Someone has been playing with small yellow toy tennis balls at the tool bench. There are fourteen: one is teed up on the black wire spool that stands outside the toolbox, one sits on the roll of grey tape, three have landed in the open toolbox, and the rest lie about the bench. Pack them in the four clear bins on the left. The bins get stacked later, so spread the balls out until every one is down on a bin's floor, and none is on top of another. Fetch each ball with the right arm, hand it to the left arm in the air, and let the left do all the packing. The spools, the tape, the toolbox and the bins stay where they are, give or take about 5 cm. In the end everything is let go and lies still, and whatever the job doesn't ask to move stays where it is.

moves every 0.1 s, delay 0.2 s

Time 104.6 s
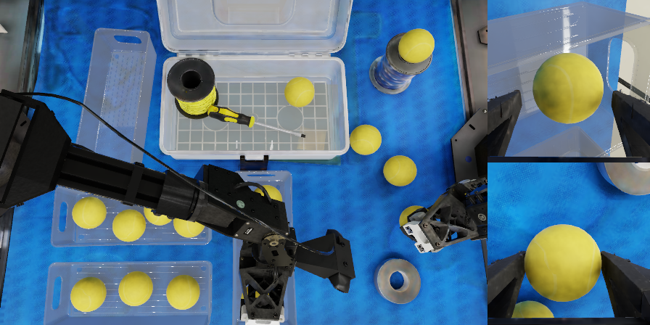C578 R571662253474595487415470456052 L506662225500586448495448414062

R424453509485526523500 L494453548511488464500
R421455507484523525500 L493459546513486465500
R420456507485521526500 L493461546513484466500
R424459507487518523500 L496460548513483470500
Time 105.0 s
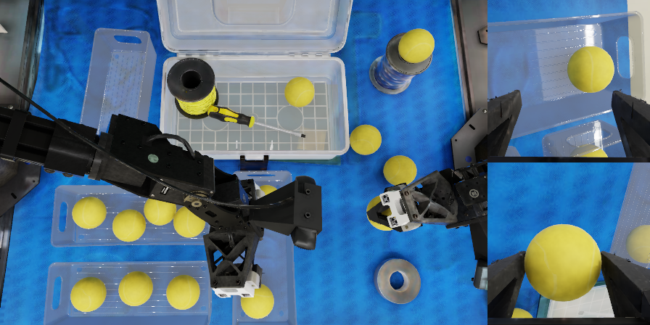C578 R547647256446583484417445490052 L505644242543582462489463408062

R428461506489514520500 L500458551512481473500
R441466504493509513500 L518475535509488483500
R451468502496505509500 L535491518507495491500
R470478501498503505500 L540504508504498498500
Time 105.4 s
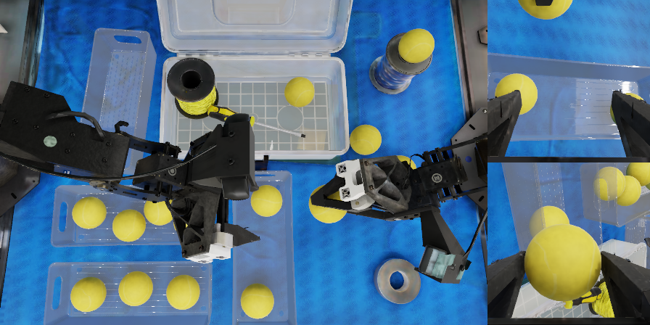C578 R522635259427567486432428512052 L509629257574565485501476403062

R484486500499502503500 L538507505
R492490500 L524505504
R494491500 L511505504
R494491499 L505504503
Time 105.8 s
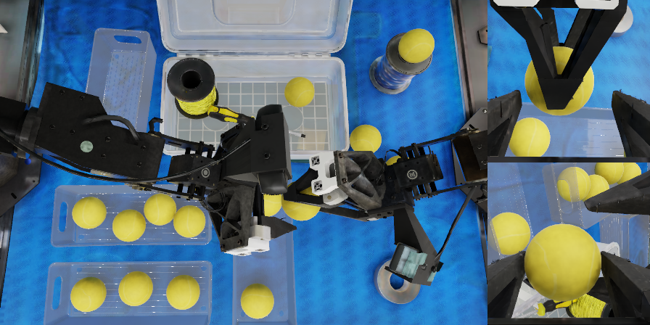C578 R518633259426566487433427514052 L519630258575565487502478402062

R494491499 L503503503
R495493500 L502504503
R497496500 L502503503
R499497500 L501503502
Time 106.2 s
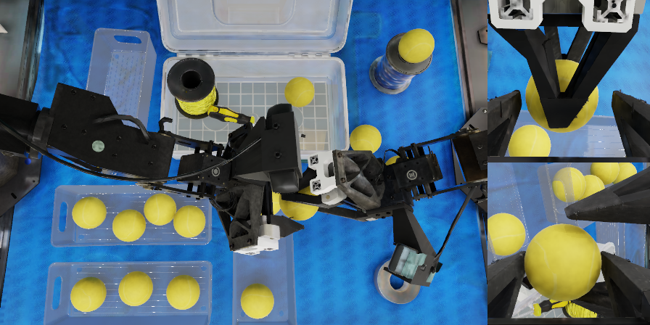C578 R517631259425564487434426514052 L520630259575565487502478402062

L501501502
L501501502
hold
hold
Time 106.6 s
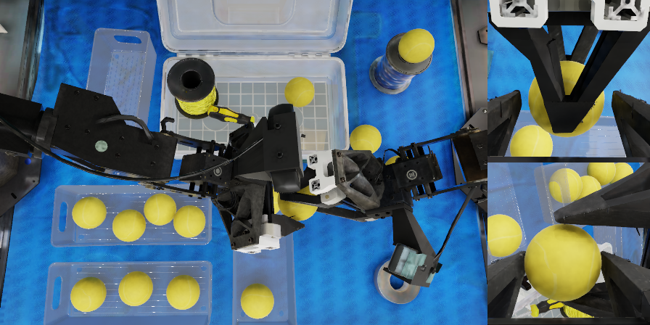C578 R517631259424564487435426515052 L520631259575565488503478402062

hold
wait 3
L500500499500500500485
L500499499500500500485
L500499498500500500491
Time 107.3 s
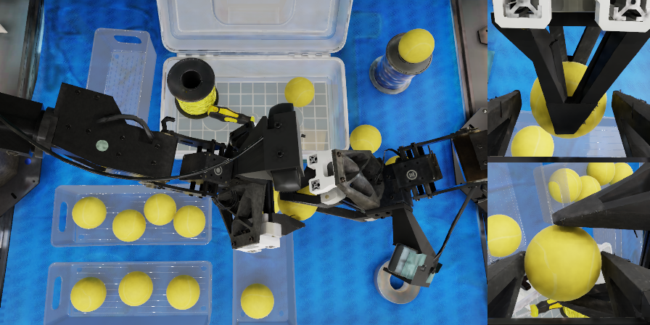C578 R517631259424564487435426515052 L520631259575565488502479402056

L500500499500500500494
L500500500500500500495
L500500500500500500495
L500500500499500500505
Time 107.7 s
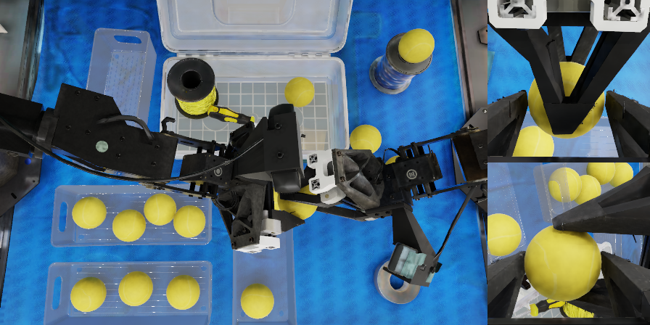C578 R517631259424564487435426515052 L520631259575565488502479402053

R500500500499500500514 L499500500
R500499500499499500510 L499501500
R513494503500499499507 L488505497501499503500
R525490507501500498500 L477509493502499507500
R547504514505499491500 L474515483505497519500
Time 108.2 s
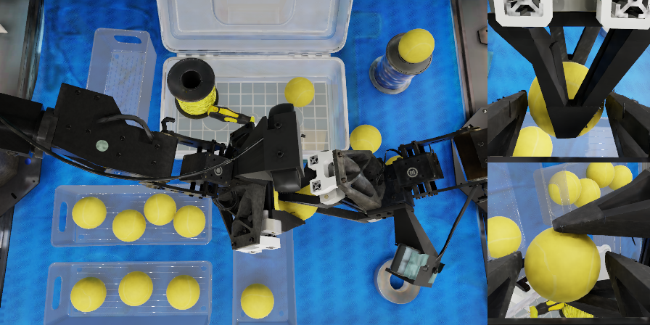C578 R519628259424563486435425515061 L519632259574566489505478402053

R563519519508497484500 L476519475508496528500
R572532522511496478500 L482519473512494533500
R575539524512495474500 L486520475514493535500
R575543524511494472500 L487521479516492535500
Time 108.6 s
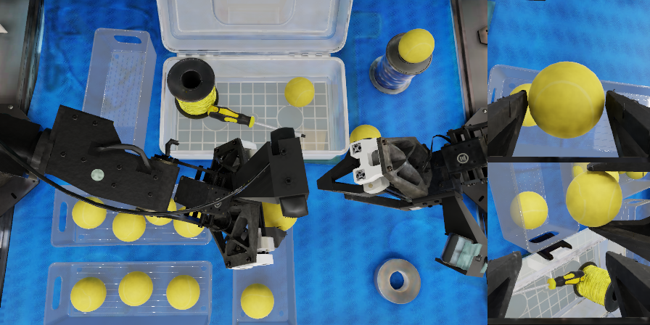C578 R539631265435576490424436506061 L512639252548588501517491402053

R574544523510494472500 L487521481518492534500
R569545520508496474500 L488521483519494530500
R563544518506498477500 L489521486518495527500
R549542514504498482500 L490521492515495522500
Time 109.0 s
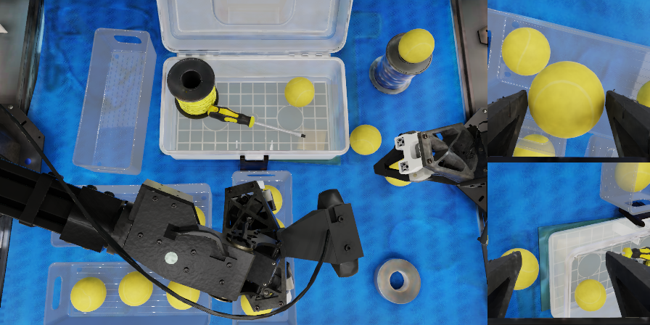C578 R559641271456590496410456497061 L509646247514597520523517404053

R538539512503499486500 L491520497513495517500
R524528507501499490500 L494511500508497510500
R515517502500499493500 L496501500504499504500
R510511501500499495500 L498495498
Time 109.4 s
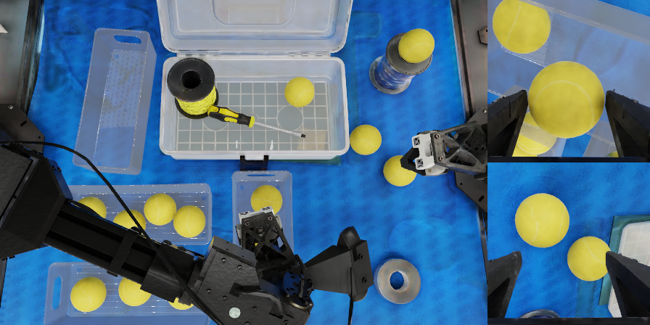C578 R571651275469595499405469496061 L506655245490593535521537409053

R509510500500499495500 L498495498
R508510500500499495500 L498495497
R508510500500499495500 L497495497
R506508500500499496500 L498496497
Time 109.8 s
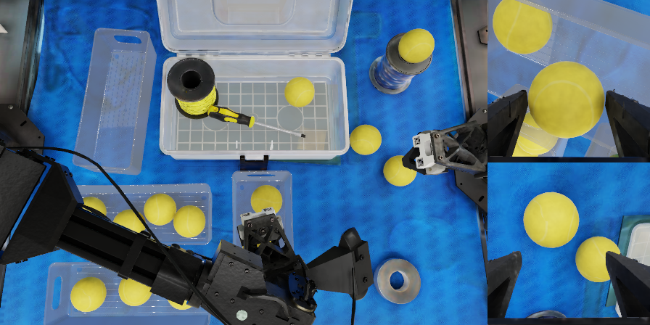C578 R572652276470595499405470496061 L506655245490593536521537410053

R504505500 L499497498
R503503500 L500497500
R502502500 L500497500
L500497501
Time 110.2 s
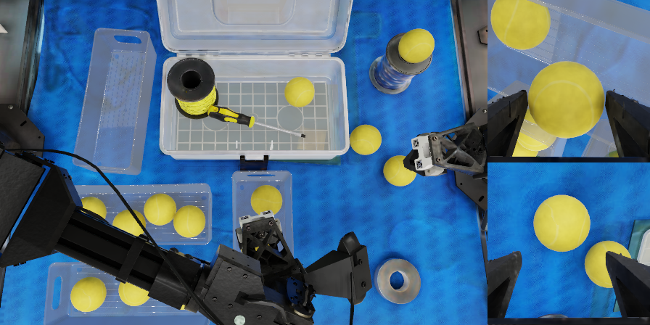C578 R573654276473596499404473495061 L506655245490593537520538410053

L500498501
L500497501
L500498501
L500498501
L500497501
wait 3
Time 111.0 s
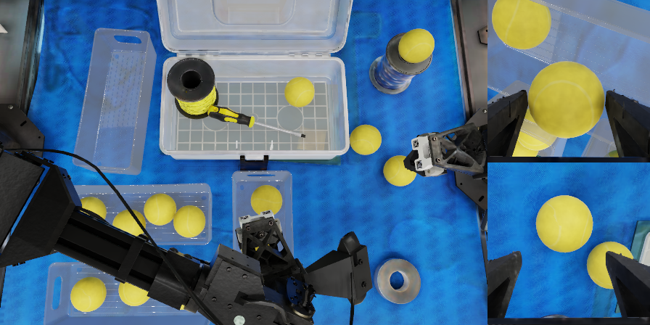C578 R574654276473596499404473495061 L506654245490593536521538410053

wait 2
R496513500 L496514505
R493527500 L492525510501499500500
R491534500 L494531513
R490534500 L497533515
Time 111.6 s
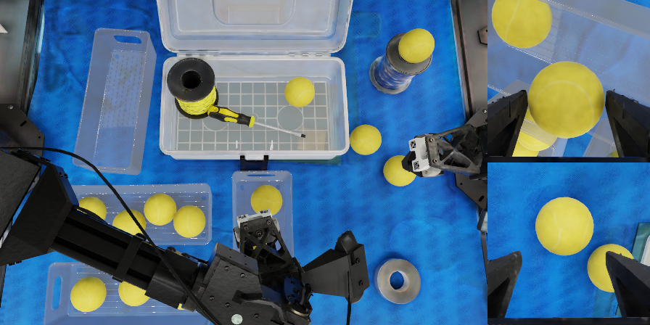C578 R572660276474596499404474495061 L504659246490592537521538410053

R493526500 L502526513
R495519500 L505520509
R498510499 L504514506
R499504500 L501513504
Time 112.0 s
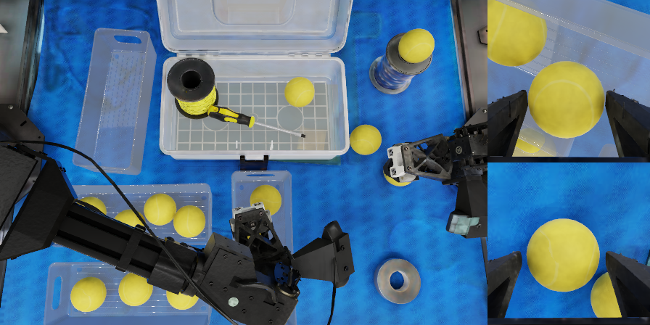C578 R570669276474596499404474495061 L504664249492593537522538410053

L500511504
L500511503
L500511504
L500510504
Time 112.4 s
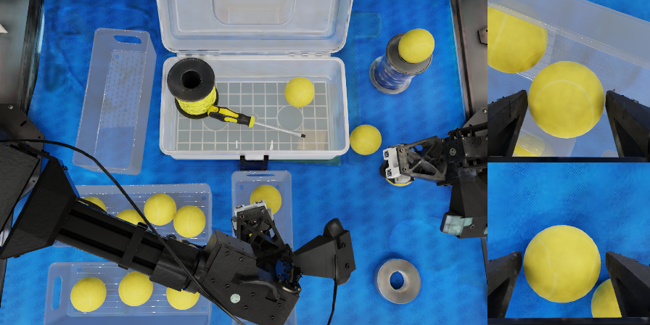C578 R569670275474596499404473495061 L505665249492593537522537410053

L500508502
L500505501
L501502500
hold
